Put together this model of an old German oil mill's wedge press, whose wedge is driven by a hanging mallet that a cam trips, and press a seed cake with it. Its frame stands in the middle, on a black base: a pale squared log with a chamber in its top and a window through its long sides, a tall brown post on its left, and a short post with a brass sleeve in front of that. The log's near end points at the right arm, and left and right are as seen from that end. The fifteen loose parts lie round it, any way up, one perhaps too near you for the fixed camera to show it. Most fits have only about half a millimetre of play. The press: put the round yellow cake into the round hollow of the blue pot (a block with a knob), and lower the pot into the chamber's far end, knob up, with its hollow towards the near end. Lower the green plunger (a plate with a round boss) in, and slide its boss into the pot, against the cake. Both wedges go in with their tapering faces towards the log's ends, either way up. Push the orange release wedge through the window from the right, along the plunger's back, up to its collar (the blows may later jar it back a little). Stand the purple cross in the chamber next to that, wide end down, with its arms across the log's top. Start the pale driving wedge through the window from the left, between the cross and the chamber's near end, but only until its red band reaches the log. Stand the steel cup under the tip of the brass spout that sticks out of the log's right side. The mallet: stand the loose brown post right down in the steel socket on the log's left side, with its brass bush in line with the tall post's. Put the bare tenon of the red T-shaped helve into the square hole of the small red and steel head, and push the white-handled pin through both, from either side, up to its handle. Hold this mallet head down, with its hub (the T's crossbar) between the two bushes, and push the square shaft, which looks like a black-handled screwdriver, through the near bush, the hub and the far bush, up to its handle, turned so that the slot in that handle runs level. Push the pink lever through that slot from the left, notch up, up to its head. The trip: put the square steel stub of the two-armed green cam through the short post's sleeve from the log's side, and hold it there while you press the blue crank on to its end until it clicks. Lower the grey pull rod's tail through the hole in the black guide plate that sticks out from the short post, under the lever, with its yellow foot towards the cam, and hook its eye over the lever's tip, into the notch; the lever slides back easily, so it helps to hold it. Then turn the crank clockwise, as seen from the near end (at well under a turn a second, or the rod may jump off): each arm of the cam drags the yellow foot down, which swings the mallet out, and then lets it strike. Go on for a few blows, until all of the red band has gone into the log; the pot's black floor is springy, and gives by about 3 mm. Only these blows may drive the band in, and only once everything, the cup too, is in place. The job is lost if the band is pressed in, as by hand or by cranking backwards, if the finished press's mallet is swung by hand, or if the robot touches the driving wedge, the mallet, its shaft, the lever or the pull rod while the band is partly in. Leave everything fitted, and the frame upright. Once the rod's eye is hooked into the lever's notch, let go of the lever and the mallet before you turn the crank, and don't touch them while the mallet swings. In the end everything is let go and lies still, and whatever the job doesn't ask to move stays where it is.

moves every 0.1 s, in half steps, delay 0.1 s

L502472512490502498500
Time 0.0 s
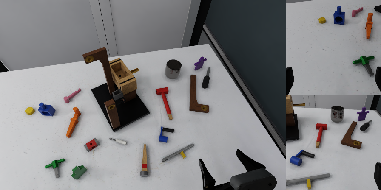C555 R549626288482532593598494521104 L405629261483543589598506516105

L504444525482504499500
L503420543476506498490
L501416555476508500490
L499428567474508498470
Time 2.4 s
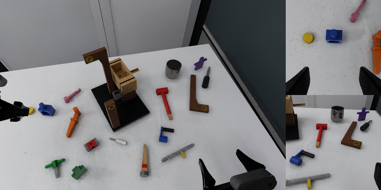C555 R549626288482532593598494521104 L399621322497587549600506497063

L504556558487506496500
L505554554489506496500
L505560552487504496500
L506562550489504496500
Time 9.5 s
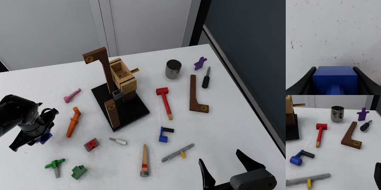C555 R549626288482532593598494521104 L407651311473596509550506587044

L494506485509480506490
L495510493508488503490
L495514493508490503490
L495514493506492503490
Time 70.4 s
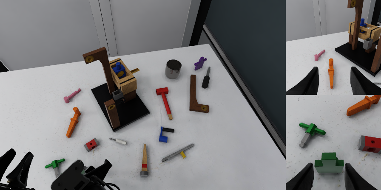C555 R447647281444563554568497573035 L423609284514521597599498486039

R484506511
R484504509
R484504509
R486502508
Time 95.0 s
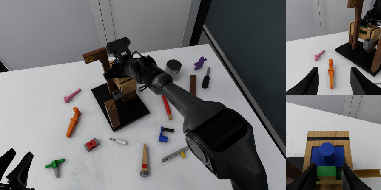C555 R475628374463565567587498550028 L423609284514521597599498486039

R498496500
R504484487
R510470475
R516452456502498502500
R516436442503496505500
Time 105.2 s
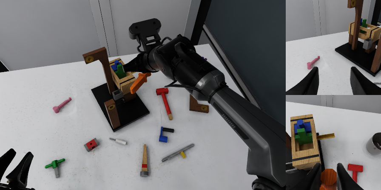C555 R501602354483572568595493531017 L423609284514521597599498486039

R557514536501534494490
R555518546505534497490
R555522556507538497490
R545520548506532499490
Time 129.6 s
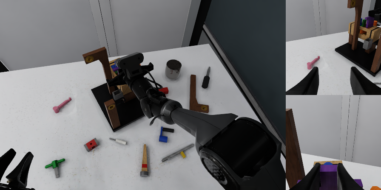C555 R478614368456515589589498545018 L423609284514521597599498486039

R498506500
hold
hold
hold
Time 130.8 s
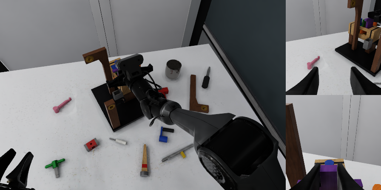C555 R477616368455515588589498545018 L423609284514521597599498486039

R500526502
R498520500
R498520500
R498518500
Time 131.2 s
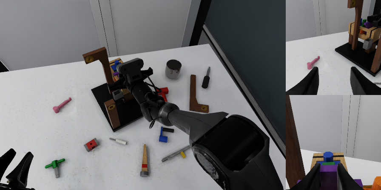C555 R477620368456515588589498545018 L423609284514521597599498486039

R500518502500506502490
R499516504500510502490
R497512508500512502490
R496504510500512500490
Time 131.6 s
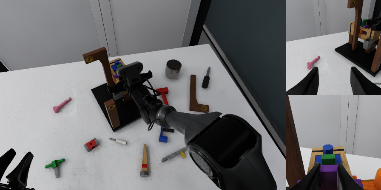C555 R477624368458516589590499543018 L423609284514521597599498486039

R496498510502508500490
R497498506
hold
hold
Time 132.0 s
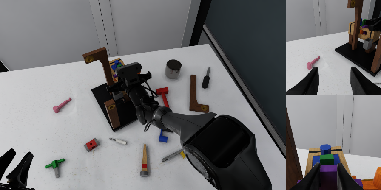C555 R477624369461515591592499539018 L423609284514521597599498486039

hold
R498500502500500500514
R498498502500500500512
R500498500500500500509
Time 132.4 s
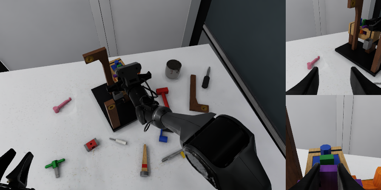C555 R477624370461515591592499539024 L423609284514521597599498486039

R500500500
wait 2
R507496481
R514492464
R538488458497504506500
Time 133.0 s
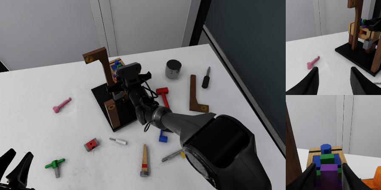C555 R477624368461516591592499539028 L423609284514521597599498486039

R557482461494508511500
R571484498491514517500
R578488531488520520500
R582492554486522522500
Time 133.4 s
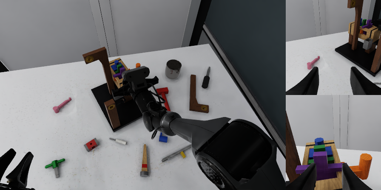C555 R485623364464517592593504536028 L423609284514521597599498486039

R562496543489518518500
R557496544489516518500
R559500548487516518500
R570502556484518520500
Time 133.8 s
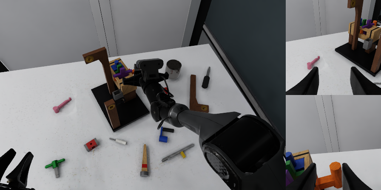C555 R495621372472518594596515525028 L423609284514521597599498486039

R559506545487516516500
R562506543489516516500
R563506545489516518500
R572504553486518520500
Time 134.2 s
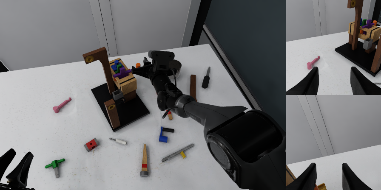C555 R504620380479521595596524515028 L423609284514521597599498486039

R560504541489514516500
R563504537489514516500
R569504538491516519500
R578502544490518521500
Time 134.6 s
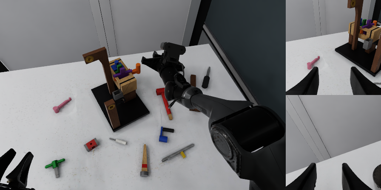C555 R514620387485524596594533506028 L423609284514521597599498486039

R565504535491514517500
R566504531491514519500
R572504532491514519500
R581502538490516521500
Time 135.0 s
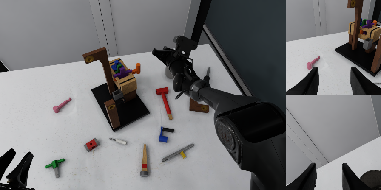C555 R525620394491527596590543496028 L423609284514521597599498486039

R566502529493514515500
R567502525493514515500
R571502526493514517500
R584502532490516521500
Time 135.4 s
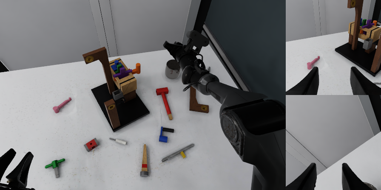C555 R536619399497529596586550488028 L423609284514521597599498486039

R569502524493514519500
R572502520493514517500
R576502519495514519500
R586500521494516521500
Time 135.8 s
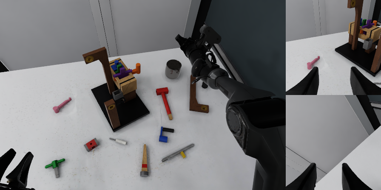C555 R548619404502532595578558479028 L423609284514521597599498486039

R572500516495512517500
R573500514495512515500
R575500515495512517500
R587500515495514519500
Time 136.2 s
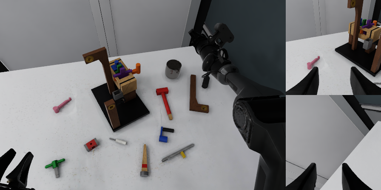C555 R559618407506533594571565473028 L423609284514521597599498486039

R569502510493512515500
R574502506493512515500
R576502507495512517500
R588500507494514521500
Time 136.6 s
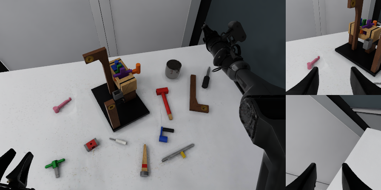C555 R571617409510536593562571466028 L423609284514521597599498486039

R573502502495512517500
R575502499495512517500
R578502497495512519500
R588502497494514523500
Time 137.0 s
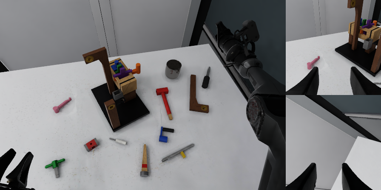C555 R583617410513538591553575461028 L423609284514521597599498486039

R572502494497512520500
R573504490494514523500
R575506486492514525500
R584506484491514529500
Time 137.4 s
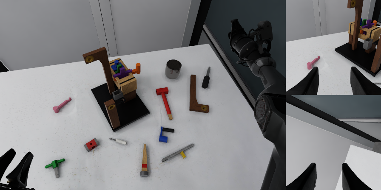C555 R595617410515541590541580456028 L423609284514521597599498486039

R584510474484512532500
R579516467479512539500
R520522463473504538500
R468528462470494531500
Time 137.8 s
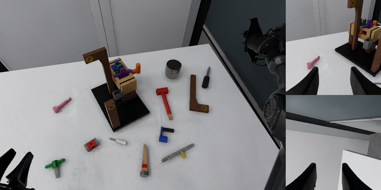C555 R607617407513550585522582448028 L423609284514521597599498486039

R446528471472490520500
R429518474478486512500
R419514476479486507500
R411512475479484505500
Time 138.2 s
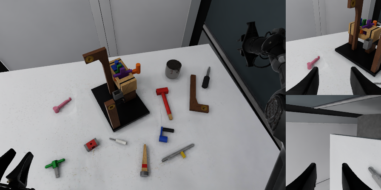C555 R600622402502563578515577438028 L423609284514521597599498486039

R433510478483488503500
R435514475483486503500
R432516472484486501500
R420518470482484499500
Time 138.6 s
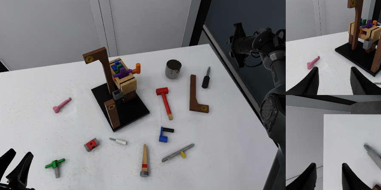C555 R587624400495569572519572433028 L423609284514521597599498486039

R435512475486486500500
R434512473486486498500
R432514468484484497500
R423516465482482497500
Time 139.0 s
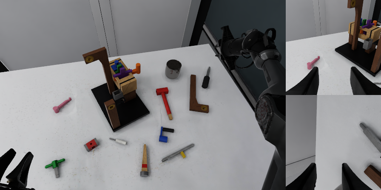C555 R575626396490574567525567430028 L423609284514521597599498486039

R438512471486486498500
R437512467487486496500
R436514461487484494500
R426516455485482493500
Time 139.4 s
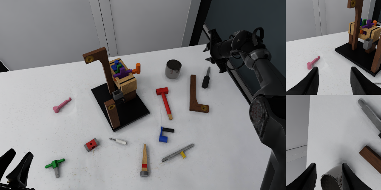C555 R564629392485578561532562429028 L423609284514521597599498486039

R442512462487484496500
R442512462487484494500
R438514457487482492500
R429516451485480491500
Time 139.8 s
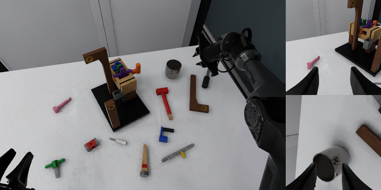C555 R553631387482581555540557428028 L423609284514521597599498486039

R444512460487484494500
R447512454487482492500
R446514448487482492500
R437516441488478490500
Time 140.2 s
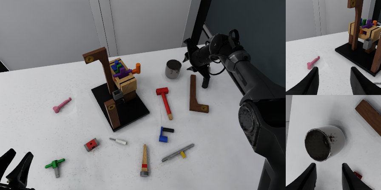C555 R542633381479585549548552430028 L423609284514521597599498486039

R449514451489482492500
R450512449489482492500
R450514445487482492500
R442516437486478489500
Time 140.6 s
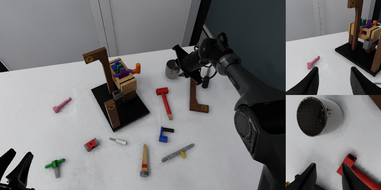C555 R532635374477588542557547433028 L423609284514521597599498486039

R454514448489482492500
R457514444490482490500
R458514436488480490500
R452516427488478488500
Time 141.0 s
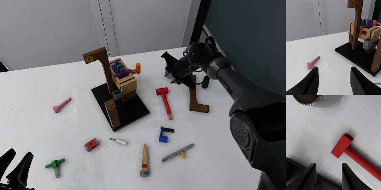C555 R523637366477590536565542437028 L423609284514521597599498486039

R463512441490482490500
R464514439490482490500
R465514433488480488500
R458516422486476487500
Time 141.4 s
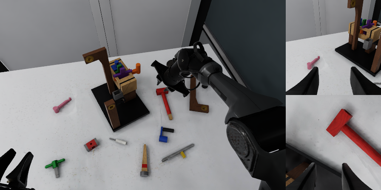C555 R515639357477593529573536442028 L423609284514521597599498486039

R468512436490482490500
R471514434490482488500
R474516427488480488500
R470516416486476485500
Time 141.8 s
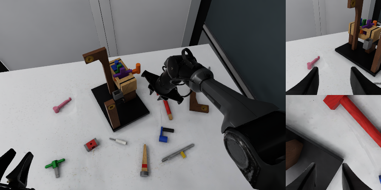C555 R508641347478595522581530449028 L423609284514520597599498486039

R479514432488480488500
R483514430490480488500
R484514424490478486500
R481516412489476484500
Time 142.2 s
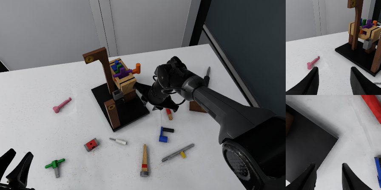C555 R503643336481597515588524458028 L423609284514521597599498486039

R488512429490480486500
R492514426490480486500
R497514420488478486500
R495516408487474484500
